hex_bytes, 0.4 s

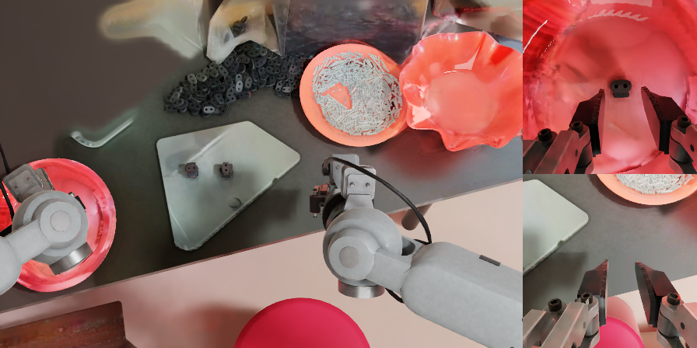R 115 1248 388, 0 87 49, 100 0 1, 26. L -333 1327 363, -19 94 28, 83 0 56, 29. Camera 1376, 0 95 31, 100 0 0

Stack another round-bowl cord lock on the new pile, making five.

800800800800800800BD47F17F0956800800800BAE
